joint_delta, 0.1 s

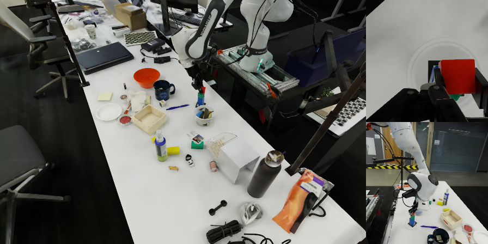R joints 35 26 -35 -140 46 134 4, 373 29 117, -30 28 -91, 68 73 0, 29. Camera 907 817 848, -32 -61 -73, -88 47 0

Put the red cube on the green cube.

R498509500509500497501471
